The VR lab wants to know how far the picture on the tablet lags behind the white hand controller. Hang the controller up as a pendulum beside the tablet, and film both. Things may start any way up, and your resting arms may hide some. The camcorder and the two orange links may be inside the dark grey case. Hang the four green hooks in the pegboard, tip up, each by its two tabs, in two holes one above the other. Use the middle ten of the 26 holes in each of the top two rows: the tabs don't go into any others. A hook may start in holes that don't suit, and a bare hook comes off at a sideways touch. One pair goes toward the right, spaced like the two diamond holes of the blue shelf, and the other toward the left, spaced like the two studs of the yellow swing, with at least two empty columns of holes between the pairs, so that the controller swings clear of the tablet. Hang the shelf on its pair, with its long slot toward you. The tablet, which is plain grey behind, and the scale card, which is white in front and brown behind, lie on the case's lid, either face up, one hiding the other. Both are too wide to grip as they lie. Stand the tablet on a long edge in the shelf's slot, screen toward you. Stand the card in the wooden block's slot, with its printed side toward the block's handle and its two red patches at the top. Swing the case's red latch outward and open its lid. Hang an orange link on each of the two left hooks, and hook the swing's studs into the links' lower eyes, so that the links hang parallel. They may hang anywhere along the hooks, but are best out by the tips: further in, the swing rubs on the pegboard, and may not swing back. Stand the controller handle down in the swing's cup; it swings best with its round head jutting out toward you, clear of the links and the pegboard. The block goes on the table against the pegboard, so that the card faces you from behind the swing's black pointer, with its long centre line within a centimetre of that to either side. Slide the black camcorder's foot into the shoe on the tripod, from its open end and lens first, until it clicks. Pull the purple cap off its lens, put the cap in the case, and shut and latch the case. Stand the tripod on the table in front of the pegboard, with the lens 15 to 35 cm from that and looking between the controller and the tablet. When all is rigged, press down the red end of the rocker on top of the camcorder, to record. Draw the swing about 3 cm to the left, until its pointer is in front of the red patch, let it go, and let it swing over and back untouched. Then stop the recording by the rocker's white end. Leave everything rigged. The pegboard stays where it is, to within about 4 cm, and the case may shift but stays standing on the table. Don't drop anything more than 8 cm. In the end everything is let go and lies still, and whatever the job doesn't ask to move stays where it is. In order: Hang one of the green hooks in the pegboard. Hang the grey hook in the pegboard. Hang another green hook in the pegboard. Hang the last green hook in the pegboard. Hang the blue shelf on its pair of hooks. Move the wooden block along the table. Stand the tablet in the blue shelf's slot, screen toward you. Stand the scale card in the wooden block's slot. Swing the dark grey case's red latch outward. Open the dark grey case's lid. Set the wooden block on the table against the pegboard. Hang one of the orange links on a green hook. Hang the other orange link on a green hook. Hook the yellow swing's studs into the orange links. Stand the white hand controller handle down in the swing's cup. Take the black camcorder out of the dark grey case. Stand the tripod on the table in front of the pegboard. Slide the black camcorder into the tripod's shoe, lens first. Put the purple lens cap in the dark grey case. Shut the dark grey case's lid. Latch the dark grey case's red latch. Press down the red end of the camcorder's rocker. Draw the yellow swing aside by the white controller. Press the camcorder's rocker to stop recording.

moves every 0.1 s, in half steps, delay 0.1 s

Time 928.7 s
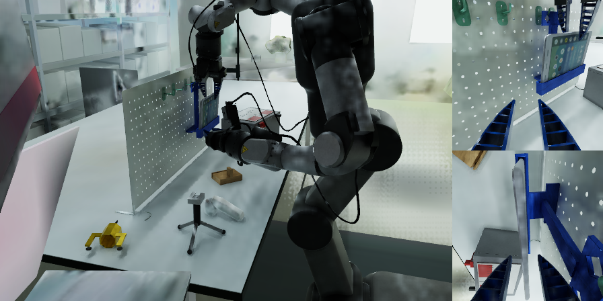C518 R485566612500597525405492530033e534476627 L484585560445500584584500555029e564564454

R498440484
R497462492e507474491
R496486498e506484495
hold
hold
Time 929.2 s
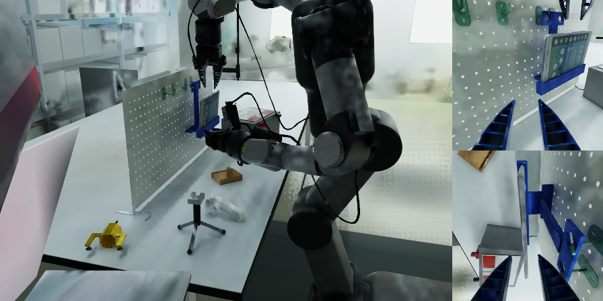C518 R485558610500597525405492530033e539471629 L484585560445500584584500555029e564564454

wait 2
R524496518495478494500
R550492537491456491500
R573494563483444490500
R584500574477436490500
R584512588475444495500
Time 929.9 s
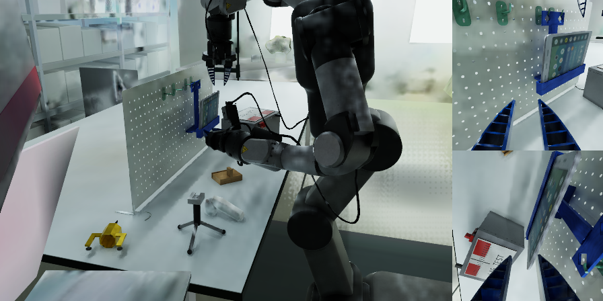C518 R498557622499599514401500488033e552471640 L484585560445500584584500555029e564564454

R576522591476452499500
R565538598480458500500
R555548601484460502500
R543562606490460499500
R532572611496460498500
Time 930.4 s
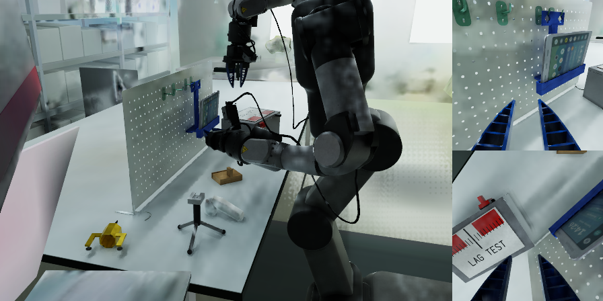C518 R512567646496600496417495444033e575477654 L484585560445500584584500555029e564564454

R519582609500462496500
R511588609504462496500
R502584594506466495500e466552506
R499578583506474495500e464558504
R494566559504478498500
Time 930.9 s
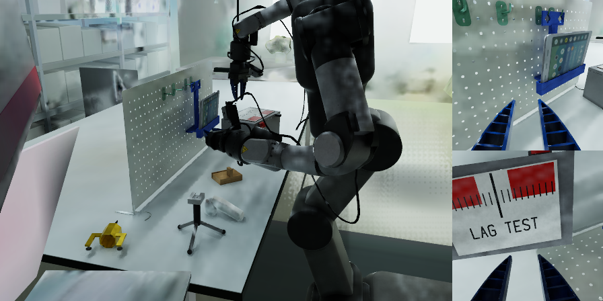C518 R513587672499600498443498418033e573486656 L484585560445500584584500555029e564564454

R495556549504484500500
R495530527502492500500
R501510508
hold
hold
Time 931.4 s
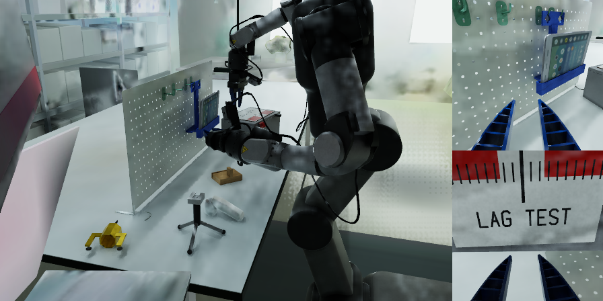C518 R512594678500600500449500414033e568493656 L484585560445500584584500555029e564564454

hold
R502516498
R502532496
R502528498
R502518500
R500512502
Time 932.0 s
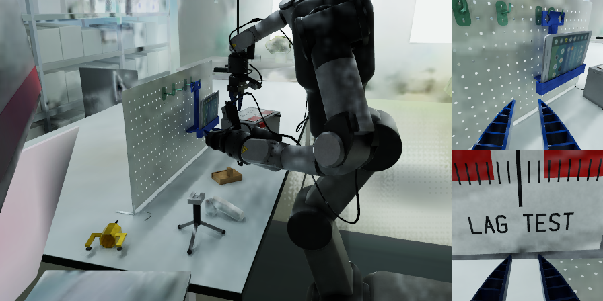C518 R512599677500600500449500414033e567494655 L484585560445500584584500555029e564564454

R502512500
R502508502
R502504502
hold
hold
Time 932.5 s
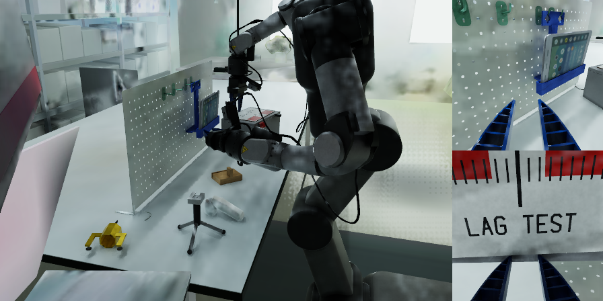C518 R512600677500600500448500414033e568494656 L484585560445500584584500555029e564564454

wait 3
R502500500
hold
R517500490
R532500481
R540500476
R539500474
R539500474
R541500474
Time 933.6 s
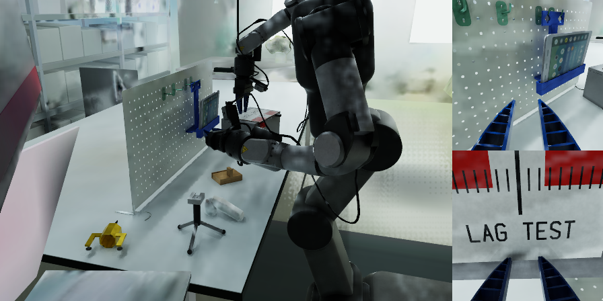C518 R521600672500600500448500414033e575490657 L484585560445500584584500555029e564564454

R521478486
R502456498
R490464503
R494486501
hold
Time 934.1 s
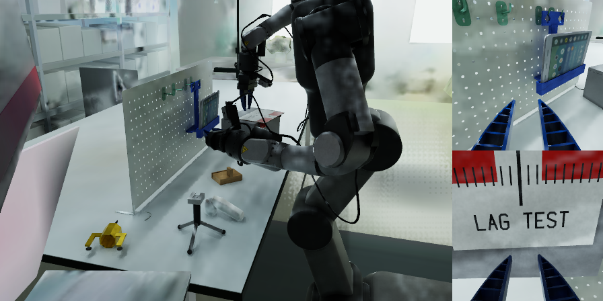C518 R522595671500600500448500414033e580487657 L484585560445500584584500555029e563563451

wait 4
R484492500496516517494 L489490469495498494500
R472486501489530531494 L479482438489494489500
R476484501484544538500 L471474411482492486500
R478482498478556541500 L467468397478490484500
R491484491476558537500 L462464387476488484500
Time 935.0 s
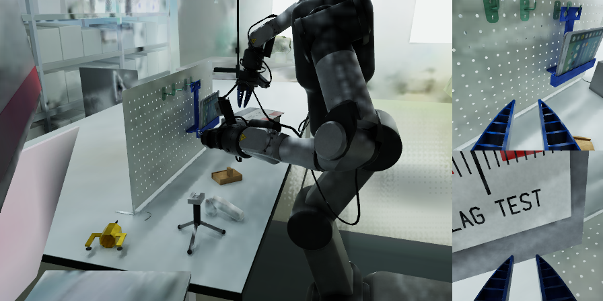C518 R515590669467594492426469440028e591483657 L477580540441519578579498561029e558548435

R503488486475560533500 L464464385478488482500
R523492469481546532500 L461466381476490482500
R538492458491530531500 L461464381474490483500e452344429
R553498448496522523500 L462464383474488483500
R558502444500518516500 L464466385474488485500
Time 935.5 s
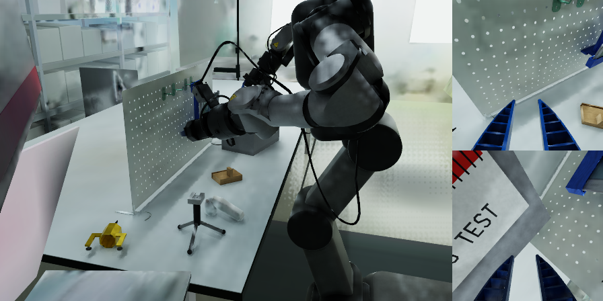C518 R520586661439579498425441470028e603477654 L467571509438545564571498570029e549516419

R576510436503514512500 L470474403480490486500
R593518426503512508500 L476480422483492488500e482380504
R600522419509498509500 L482488442487494491500e487414509
R602524419515486510500 L490492461491498495500
R593530432506500515500e482550522 L496498476496498496500
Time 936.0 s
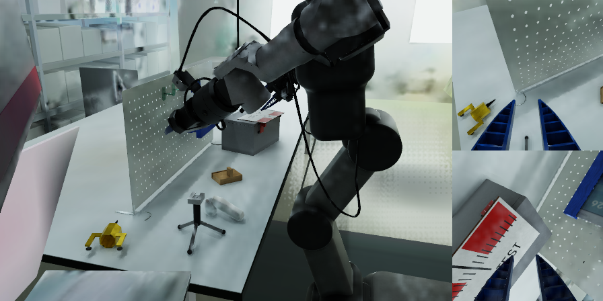C518 R540588643428569505434434464028e606481653 L462566493439557555567500574029e545491417

R579532445494516521500e481586530 L497500492
R564532461487534528500
R554528474483548532500
R542528478482556540500e543670483
R537528484484562544500e567672451
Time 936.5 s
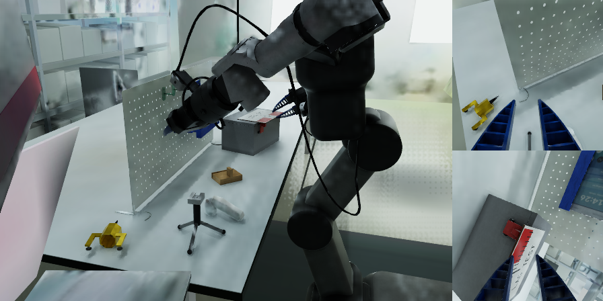C518 R551593636416545529451413493028e607511652 L462566493439557555567500574029e545489417

R535524506493566549500
R530526513499562548500
R515524533509548545500e543614407
R505522546514538541500e535584414
R506514562515530531500
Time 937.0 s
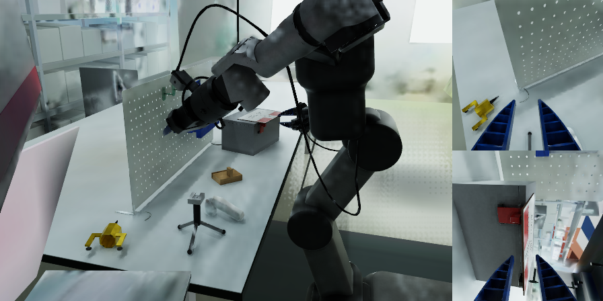C518 R556598643425512565488401504028e617540638 L462566493439557555567500574029e545489417

R498510559511522525500
R498504534507510513500
R497500508503502506500e512504485
Re517498488
R506500501
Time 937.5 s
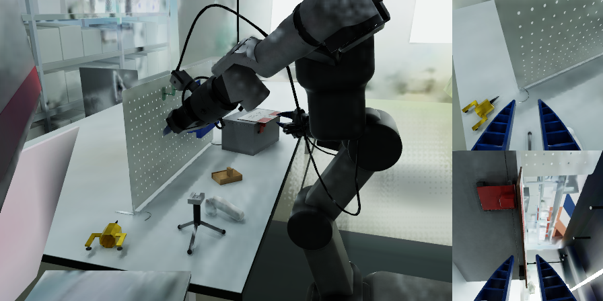C518 R555599650431500572500400500028e618546631 L462566493439557555567500574029e545489417

hold
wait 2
R487500513
R473502529
R471498531
R476496523e519496492
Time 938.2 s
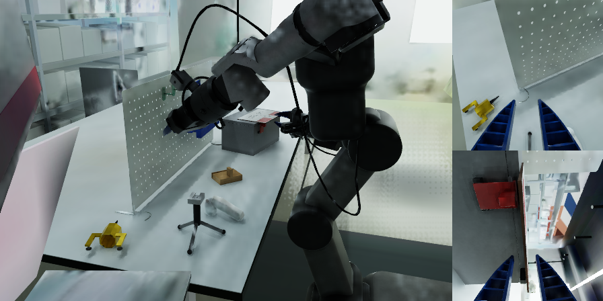C518 R552599654431500572500400500028e618546631 L462566493439557555567500574029e545489417

R482498518e528496483
R494500521
R495500511
R498502504
R500500502502500500472
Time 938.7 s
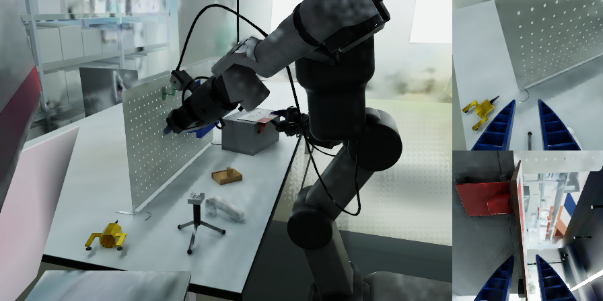C518 R549599657431500572500400500028e620545630 L462566493439557555567500574029e545489417

R500500502502500500472
R500500500500500500486
hold
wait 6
R498476496 L503510508504504502500
R497452492498498498498 L508518515507508505500
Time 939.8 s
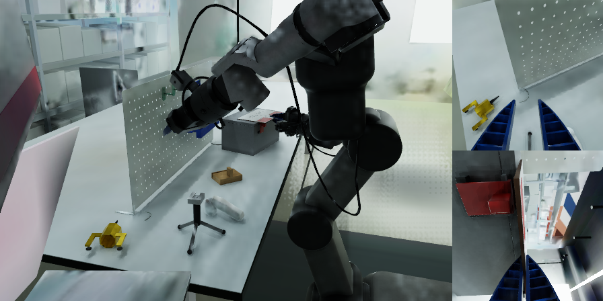C518 R548596657430501572500400500003e622542632 L462568494440556557569500572029e547496417

R490458465493484495498 L511532529513512511500
R484476439491472489498e537456512 L514542541518516514500
R477488418500456478498e534444521 L520556556524520518500
R479484418509446471498 L523564564528524521500
R480488422519438470498 L522560558526520517500
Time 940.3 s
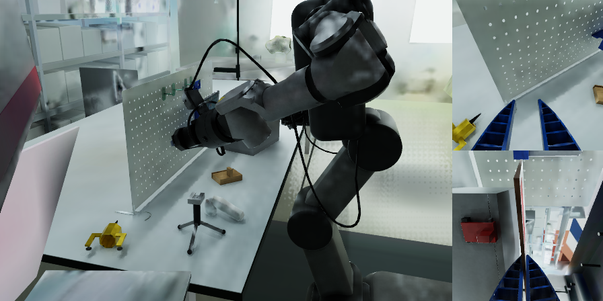C518 R542590639410514542483402495003e624529640 L467581505445534576581500559029e551518418

R480488428525436471498 L517550548522516514500
R479490438532436475498 L507526527513508509500
R478488444534436478498 L501508508
R481492450538436480498
R481490452539436484498
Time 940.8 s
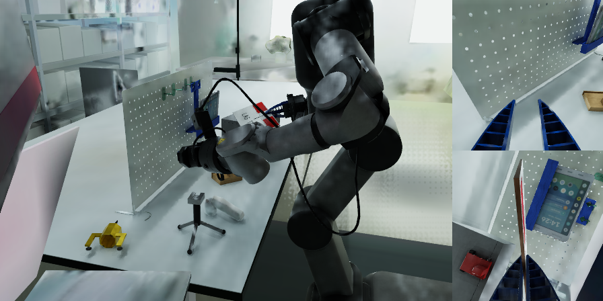C518 R537588623404528496476413457003e617511651 L469586510447526581584500555029e553533423

R479490456541438488498e464428524
R478490458543438491498e466432518
R474490459544438495498
R472492459544440497498
R465492457546442499498
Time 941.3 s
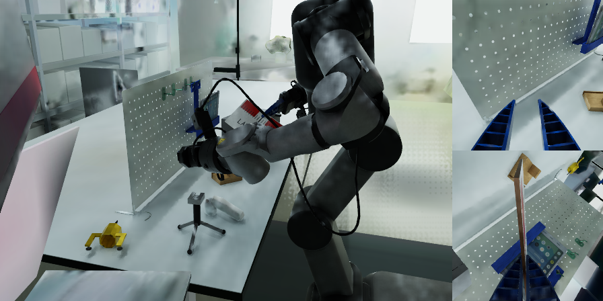C518 R532587611421546459505439421003e608495656 L469586510447525581584500555029e553533423

R463492456547440503498
R455490450542446502498
R447496451540454496498
R449492453530466495498
R450492465520480496498
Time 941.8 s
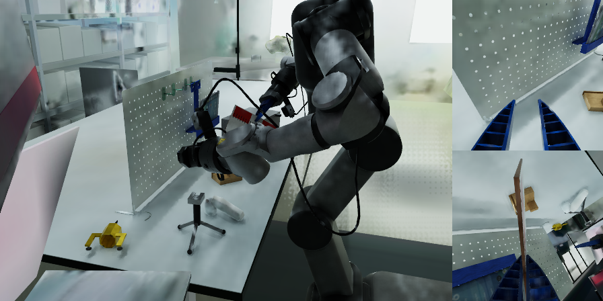C518 R522588598446567449542469415003e598490658 L469586510447525581584500555029e554533423

R465498470515486494498
R467502473515486494498
R461504470517484494498
R456506466521482494498
R439514454526488483498
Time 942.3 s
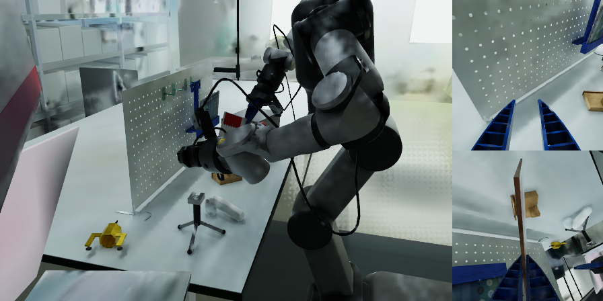C518 R513591591460581457549479415003e578494656 L469586510447525581584500555029e554533423

R428524445531496473498
R417520440534498478498
R422522446534500482498
R437522454531498489498
R446518463527498493498
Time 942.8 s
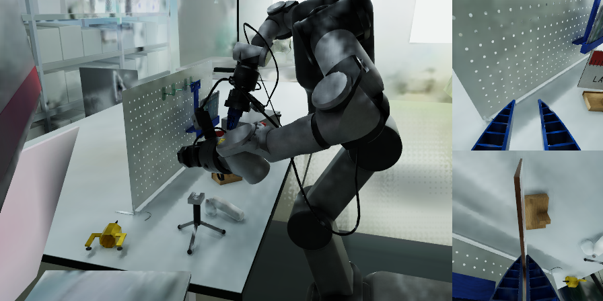C518 R497598579476596484546497412003e550501647 L469586510447525581584500555029e554533423

R470510481514500497498
R487502493
R496502504
R498502504
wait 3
R500510504502500500507
R504518504
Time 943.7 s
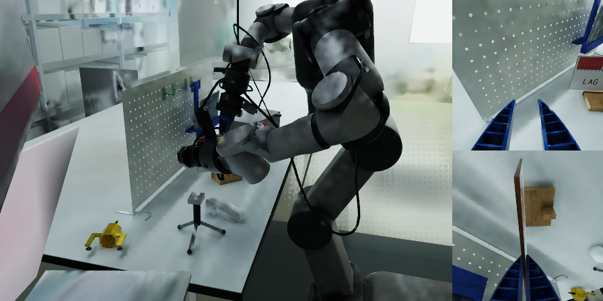C518 R494600578477597488547500412003e541503641 L469586510447525581584500555029e554533423

R506518499
R504512498
R500508498
R500510500
R500512500
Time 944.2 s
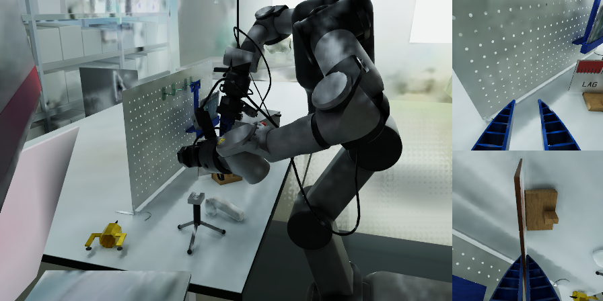C518 R495603578477597488547500412003e541505640 L469586510447525581584500555029e554533423

R502512500
R502506498
hold
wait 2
R498506502498502498490
R496510504494502497498
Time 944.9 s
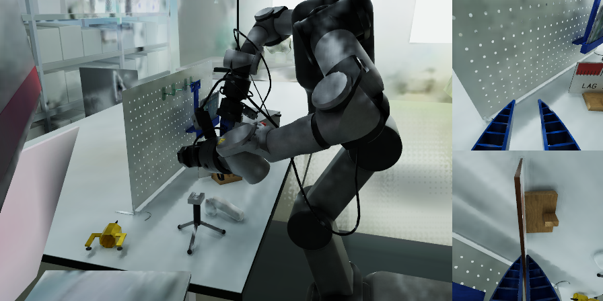C518 R495604578477597488546499411003e542506640 L469586510447525581584500555029e554533423

R499512506493500495498
R497514510494500497498
R497508506
R501504506
R502502504502502498540
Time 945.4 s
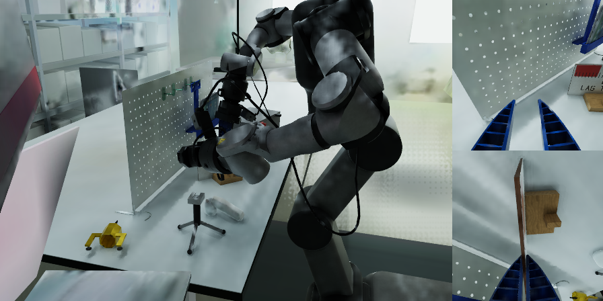C518 R494607579480596483546494412008e543507641 L469586510447525581584500555029e554533423

R502502504502500498540
R500500502500500500540
R500500500500500500523
R500500500500500500510
hold
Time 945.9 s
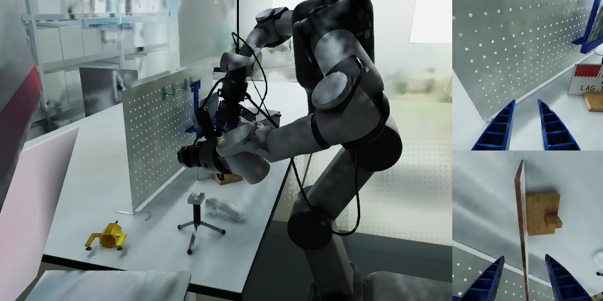C518 R495607579480597483546494412055e543506642 L469586510447525581584500555029e554533423

hold
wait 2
R507476505
R511454509
R507440509
R507440507
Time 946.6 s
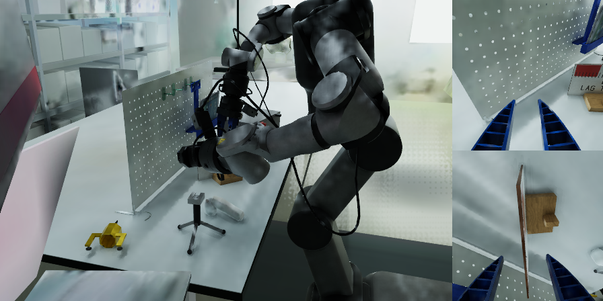C518 R497599581481597483546494411056e545503643 L469586510447525581584500555029e554533423

R503462506
R498486502
hold
hold
hold
R519486524497512494475
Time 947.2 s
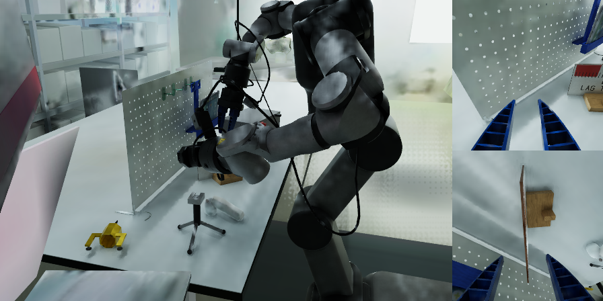C518 R497596581480597483546494411056e549499646 L469586510447525581584500555029e554533423

R537474548495524488475
R548470573496534484486
R557470583494540483500
R564476594494546481500
R569482601496548478500
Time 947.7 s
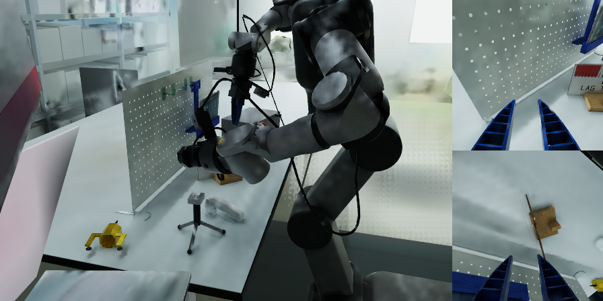C518 R512588602491598483510484402032e564492654 L469586510447525581584500555029e554533423

R571494603498548478500
R569504603500550478500
R569516603501550476500e568494511
R569526601502548478500e559498508
R562530588502544480500
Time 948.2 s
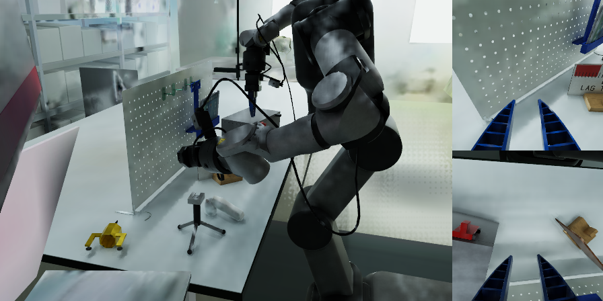C518 R530591627504599483465486407032e581487658 L469586510447525581584500555029e554533423

R555532579502538482500
R545530562503530486500
R538528552503524490500
R519516526501514494500
R507506511
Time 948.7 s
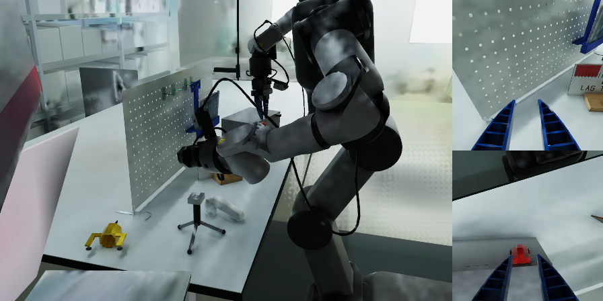C518 R539597639510598483446491416032e585488658 L469586510447525581584500555029e554533423

hold
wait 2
R502520498
R506540495
R507538493
R506528495
